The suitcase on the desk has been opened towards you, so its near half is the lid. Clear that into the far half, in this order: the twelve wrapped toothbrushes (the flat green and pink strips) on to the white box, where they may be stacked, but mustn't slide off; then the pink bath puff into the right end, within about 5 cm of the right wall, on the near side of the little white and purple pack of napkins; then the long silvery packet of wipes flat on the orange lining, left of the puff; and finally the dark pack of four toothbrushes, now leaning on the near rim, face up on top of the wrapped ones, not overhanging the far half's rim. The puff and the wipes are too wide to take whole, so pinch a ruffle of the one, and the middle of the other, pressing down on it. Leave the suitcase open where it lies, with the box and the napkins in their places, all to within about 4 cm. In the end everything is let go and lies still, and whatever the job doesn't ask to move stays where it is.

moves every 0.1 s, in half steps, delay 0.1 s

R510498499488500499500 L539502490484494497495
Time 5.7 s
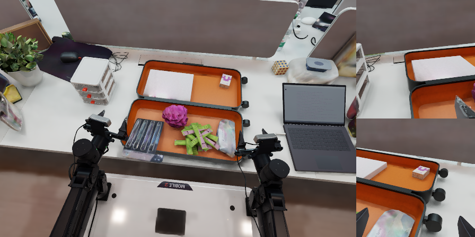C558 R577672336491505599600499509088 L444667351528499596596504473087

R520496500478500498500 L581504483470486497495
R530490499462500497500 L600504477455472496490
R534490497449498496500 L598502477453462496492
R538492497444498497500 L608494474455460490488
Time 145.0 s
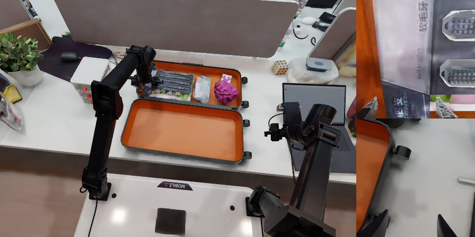C558 R598666335495583555600502506049 L467699408499599511598503483051

L507496505
L504496504
L504498502
hold
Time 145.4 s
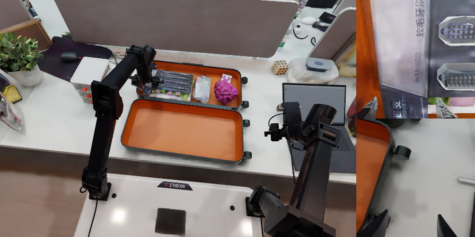C558 R598666335495583555600502506049 L468699408500599512598502482051

hold
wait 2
L500468500
L500438500
L488426475504498500500
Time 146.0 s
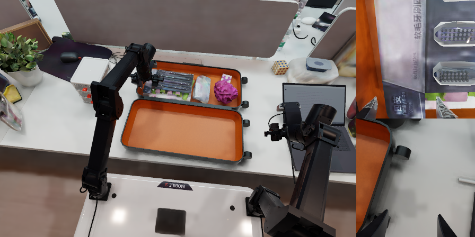C558 R598666335495583555600502506049 L468690409502599515598501482051

L473436444504498500500
L457436423518496498508
L449436418530494497508
L444448411532494497509
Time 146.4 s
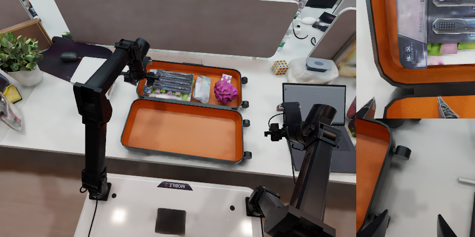C558 R598666335495583555600502506049 L461677392504597525599500483059

L442456413532492497505
L442462409530494497507
L442464409530494497505
L451472428524494498505
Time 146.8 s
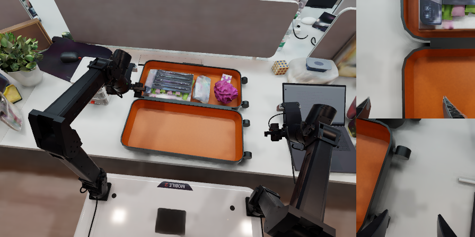C558 R598666335495583555600502506049 L450669373506590543599500486067

L461480445518496500500
L480496476510498501500
L490504495
L497508506
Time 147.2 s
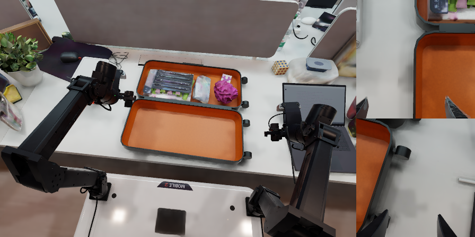C558 R598666335495583555600502506049 L447666367506587549599500487068

L497508506
L496508504
L496508504
L498506504
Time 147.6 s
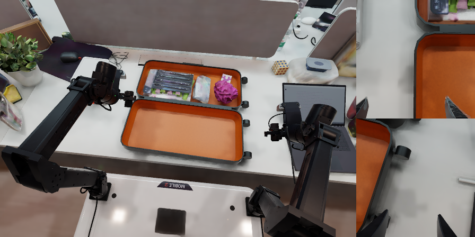C558 R598666335495583555600502506049 L446667368506587549599500488068

L498504502
hold
hold
hold
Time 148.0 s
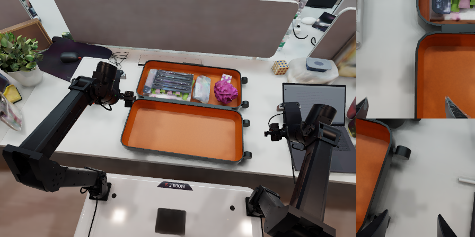C558 R598666335495583555600502506049 L446667368505587549599501488068

hold
hold
hold
hold
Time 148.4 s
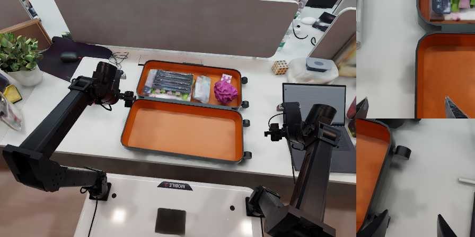C558 R598666335495583555600502506049 L446667368505587549599501488068

hold
hold
hold
hold
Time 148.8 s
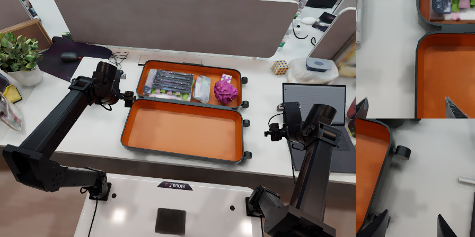C558 R598666335495583555600502506049 L446667368505587549599501488068

hold
hold
hold
hold
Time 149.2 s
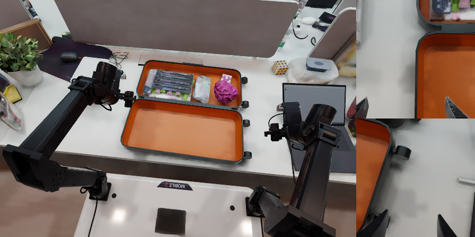C558 R598666335495583555600502506049 L446667368505587549599501488068

done
